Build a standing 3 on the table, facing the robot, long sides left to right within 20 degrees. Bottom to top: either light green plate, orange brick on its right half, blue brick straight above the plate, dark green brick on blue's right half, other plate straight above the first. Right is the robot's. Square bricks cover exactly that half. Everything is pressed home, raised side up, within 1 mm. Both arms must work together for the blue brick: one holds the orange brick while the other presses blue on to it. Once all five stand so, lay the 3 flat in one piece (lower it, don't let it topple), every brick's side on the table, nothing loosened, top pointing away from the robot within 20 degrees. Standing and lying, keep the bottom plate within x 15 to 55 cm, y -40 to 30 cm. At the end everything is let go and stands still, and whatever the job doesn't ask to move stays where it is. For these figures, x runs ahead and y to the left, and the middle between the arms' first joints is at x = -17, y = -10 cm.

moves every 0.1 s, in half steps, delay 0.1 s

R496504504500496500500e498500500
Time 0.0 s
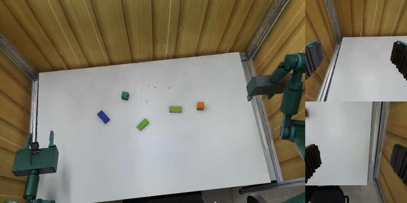C570 R610784363499600497600501509080e623757318 L382781323489536593599503510080e397762183

R475514511502484504500e488502499
R455528521501472508500e478506496
R434542529503462512500e470506495
R414554535504452515500e463508492
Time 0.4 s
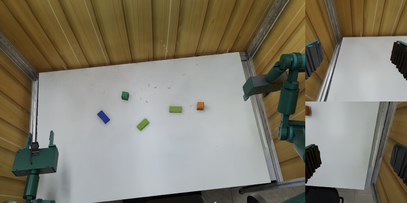C570 R604790367496600498596505526080e620758317 L382781323489536593599503510080e397762183

R395564537506444517500e457508491
R378570533510440519500e453508489
R364576525512438521500e449508486
R353578516512438521500e445506486
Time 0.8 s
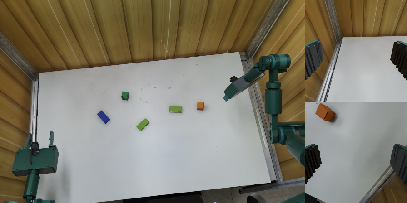C570 R581806375483599500575513565080e611759314 L382781323489536593599503510080e397762183

R346576507514438522500e445504486
R346572495516440522500e445502484
R353568486518446520500e448502482
R361562479518450518500e452500483
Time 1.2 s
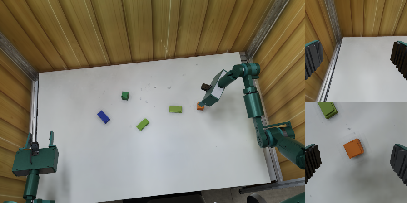C570 R550823375469595501538511592080e601760311 L382781323489536593599503510080e397762183

R374554472516456516500e455498485
R390542472515462512500e461496488
R410532474513470509500e467496490
R432520479511478509500e477498491
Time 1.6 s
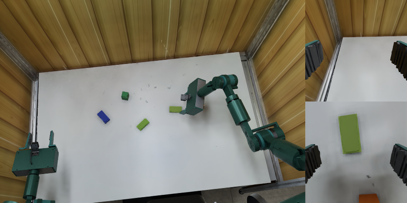C570 R529834370461592502511503599080e594760309 L382781323489536593599503510080e397762183

R459510486506486505500e487500495
R481500492502494502500e492498499
R488494497
R490496499
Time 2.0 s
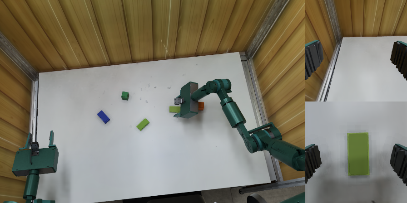C570 R525835369459591502505500600080e592760308 L382781323489536593599503510080e397762183

R492496497
R492494497
R492494497
R494498497
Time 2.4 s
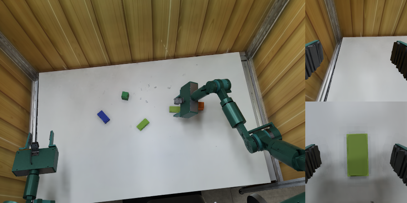C570 R524835369458591502505500600080e591760308 L382781323489536593599503510080e397762183

hold
hold
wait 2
R498508502e496496504
R493528507e489488511
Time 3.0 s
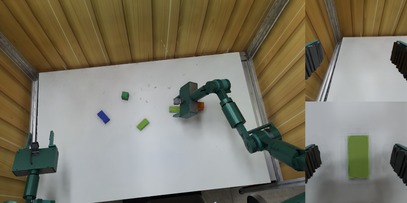C570 R523837369458591501504501600080e590759309 L382781323489536593599503510080e397762183

R491542509500498500500e484482516
R491534507e486484515
R496514504e495492506
hold
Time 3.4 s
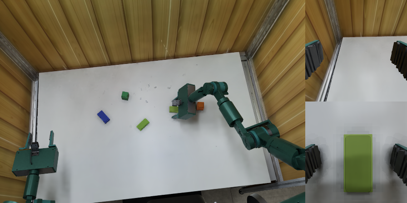C570 R522842370458591501503501600080e589757310 L382781323489536593599503510080e397762183

hold
hold
hold
R500500500500500500460
R500500500500500500460
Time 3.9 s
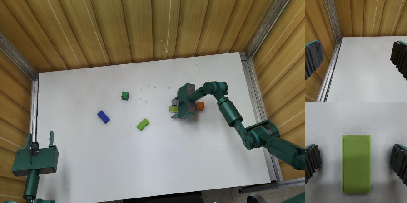C570 R522842370458591501503500600071e589757310 L382781323489536593599503510080e397762183

R500500500500500500460
R500500500500500500460
R500500500500500500460
R498500500500500500463
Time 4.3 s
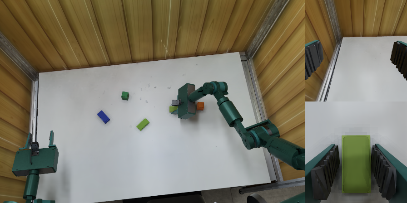C570 R522842370458591501503500600032e589757311 L382781323489536593599503510080e397762183

R500500500500500500469
R500500500500500500469
R500500500500500500469
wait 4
R500480500
R500460500
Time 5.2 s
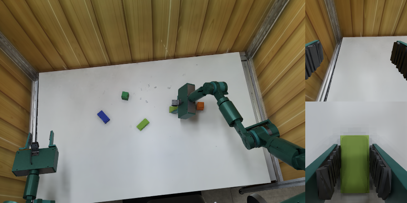C570 R522841370458591501503500600032e589757310 L382781323489536593599503510080e397762183

R492450479500488500490
R483446456500476500490
R487468470500484500490
R497492492
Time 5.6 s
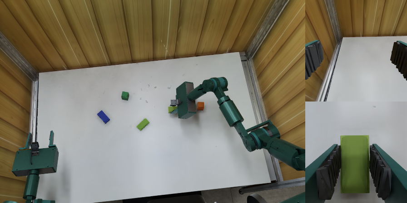C570 R519831365457590497493500600031e590759309 L382781323489536593599503510080e397762183

hold
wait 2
R480520458500488498490e494508485
R447554380498468498490e485524456
R439558361498464500490e483526450
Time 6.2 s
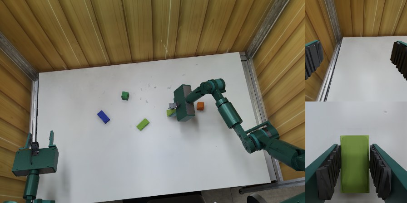C570 R515836354460591493482500598031e589760306 L382781323489536593599503510080e397762183

R468528426498482502490e493514473
R494506485
hold
hold
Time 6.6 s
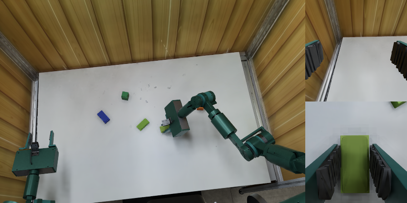C570 R510840343460591488474502597031e587762301 L382781323489536593599503510080e397762183

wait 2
R498500500
R500504500
R500504502
R500504500
R500506500
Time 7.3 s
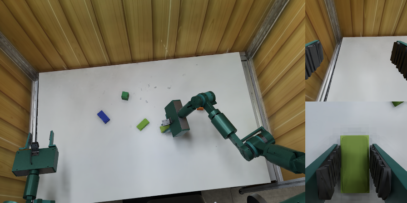C570 R510841344460591488474501597031e587762301 L382781323489536593599503510080e397762183

R500506500
hold
R498502500
R500504500
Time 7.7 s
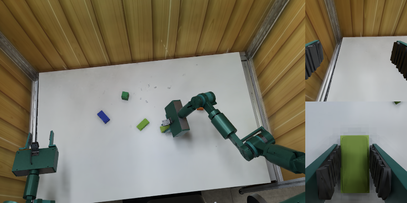C570 R511842344460591488474501597031e587762301 L382781323489536593599503510080e397762183

R500504500
hold
R500504500
R502504498
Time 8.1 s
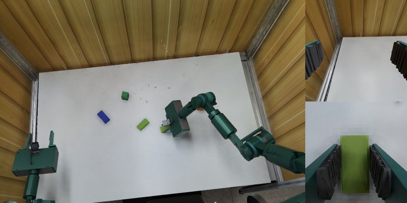C570 R511842344460591488474501597031e587762301 L382781323489536593599503510080e397762183

R502504498
hold
R500502498
R500500500
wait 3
R500500500500500500527
R498498500500500500528
R498498500500500500523
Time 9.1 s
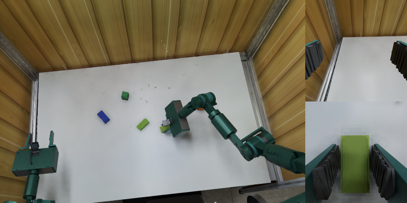C570 R511842344460591488474501597046e587763301 L382781323489536593599503510080e397762183

R500500500500500500511
R520480504
R539460510
R550448522499506506500
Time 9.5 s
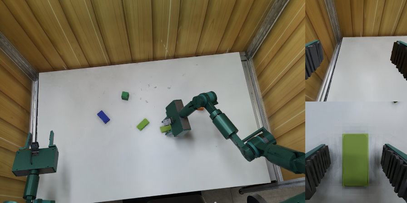C570 R514838345459591489474501597058e591764301 L382781323489536593599503510080e397762183

R549440527499514512500
R551438532498516514500
R551438530498514516500
R551438532498514516500
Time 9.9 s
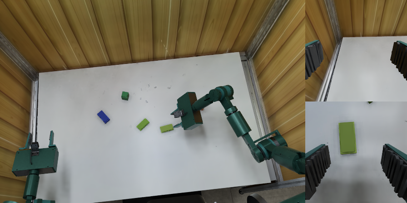C570 R524824352449586493484499599058e601767300 L382781323489536593599503510080e397762183

R549438531498516514500
R549436531498516514500
R549436529498514516500
R528464517499508508500
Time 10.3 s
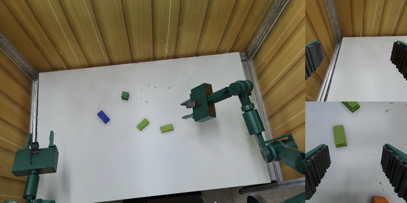C570 R534810359439579499496499600058e609769300 L382781323489536593599503510080e397762183

R508494503
hold
hold
R511510509498502502500e502500502
R539538534497504506500e510500501
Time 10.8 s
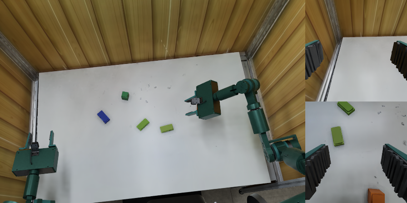C570 R536810360438578499497500600058e612769300 L382781323489536593599503510080e397762183

R568566556497508510500e516502502
R588580562499514512500e522502500
R583574549499514512500e520502498
R557550528499510508500e514502500
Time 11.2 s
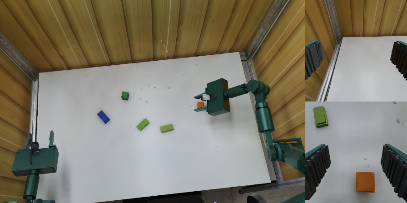C570 R553826371432574502504501600058e614769300 L382781323489536593599503510080e397762183

R523518513500506504500e506500499
R506502503
hold
hold
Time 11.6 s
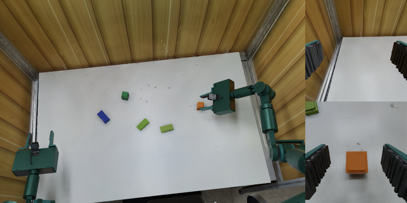C570 R556828373431572504507501600058e616769301 L382781323489536593599503510080e398763184

hold
L522474504
L544450507
L553440510
L553442510e405510538
L529466507e391502526
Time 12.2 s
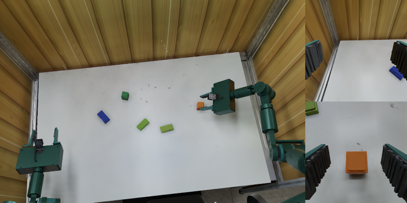C570 R556828373431572504507501600058e616769300 L392770325489536593599501511080e398764187

L506486501501502506500e449498510
hold
hold
L506506503e489502507
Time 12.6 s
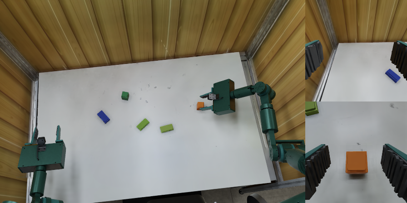C570 R556828373431572504507501600058e616769300 L393769325489535593599503511080e387765190

L521526510494504499500e494510517
L542554521488510501500e511520529
L567576531486514500500e522528541
L591594536482520500500e528532553
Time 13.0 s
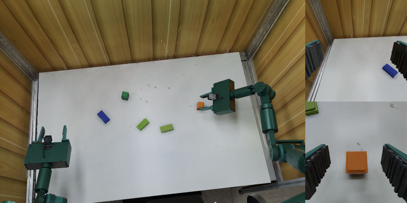C570 R556828373431572504507501600058e616769300 L401779329494542591600504504080e389768196

L612608540478524502500e535536566
L632614545476530501500e541536581
L650614544476536501500e547534590
L663610540475538503500e549530600
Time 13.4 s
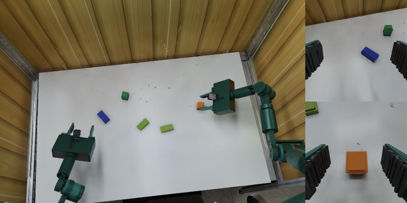C570 R556828373431572504507501600058e616769300 L428805337513558580598505481080e397775212

L673602535475542505500e555522609
L676592527477548508500e558514613
L673578521479550510500e558504617
L661566514479550510500e559494619
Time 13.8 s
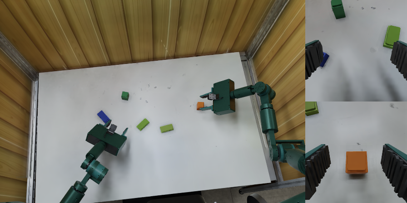C570 R556828373431572504507501600058e616769300 L465826343532573560585505448080e409778235

L648552508481550510500e560484617
L632538504485548512500e558474611
L612526502486546515500e555466605
L593518500487544513500e552460598
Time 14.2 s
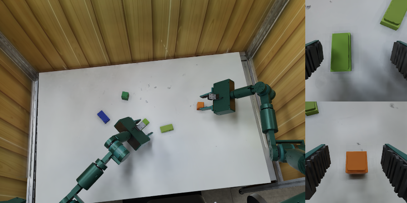C570 R556828373431572504507501600058e616769300 L492837343542584536560504420080e420774257

L572508500489540513500e547456588
L554500502491534511500e542456575
L540496502493528509500e537456562
L530494503495524510500e533460552
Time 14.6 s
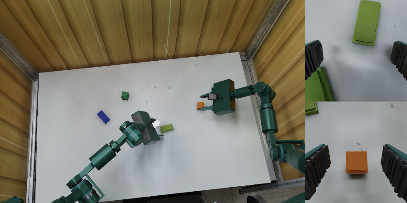C570 R556828373431572504507501600058e616769300 L504838343541589518537501407080e429765274

L520492504495520508500e528464541
L514492504495512506500e519474528
L508494503498506502500e510484515
L504496502e504496504
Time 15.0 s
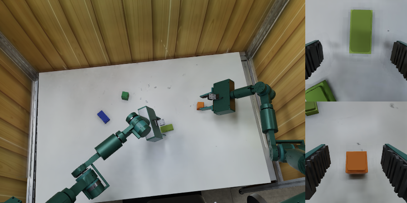C570 R556828373431572504507501600058e616769300 L507837344539591511527501404080e433760281

hold
hold
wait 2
R500522502e498498504
R500560504e493494511
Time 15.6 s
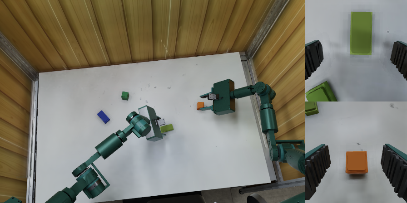C570 R556832373431572504507501600058e615769301 L507837343539591511527500404080e434759281

R500566502e491494511
R500532502e495496508
R500506502
hold
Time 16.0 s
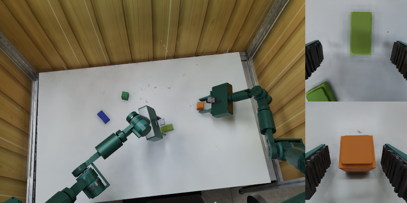C570 R556838373431572504507501600058e615769302 L507837343539591511527500404080e434759281

hold
hold
L506512499e508496501
L515536496e522488500
L515540496500502500500e526486503
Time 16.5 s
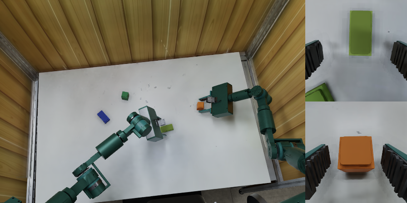C570 R556838373431572504507501600058e615769302 L508841343539592511527500404080e435759281

L508518499e514490502
L504502500
hold
hold
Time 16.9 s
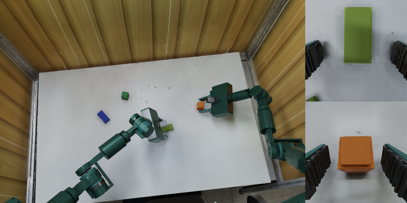C570 R556838373431572504507501600058e615769302 L509843343539591511526500403080e437757281

hold
R500500500500500500460 L500500500500500500460
R500498500500498500460 L500500500500500500460
R500500500500500500460 L500500500500500500460
R500500500500500500463 L500500500500500500460
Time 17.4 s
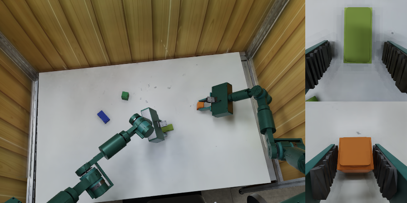C570 R556838373431572504507501600032e615768302 L509843343539591511526500403048e437757281

R500500500500500500468 L500500500500500500460
R500500500500500500469 L500500500500500500464
R500500500500500500469 L500500502500500500470
L500500500500500500470
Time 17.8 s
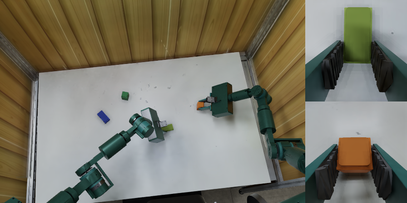C570 R556838373431572504507501600032e615769302 L509843343539591511526501403031e437757281

L500500500500500500470
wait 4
R500480500
R500460500
R482448484500486500490
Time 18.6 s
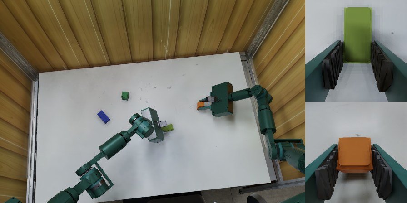C570 R555834374431572505507500600032e615768302 L509843343539591511525501403031e438757281

R463444470500474500490
R455440469500470500490
R457440469500470500490
R476466483500482500490
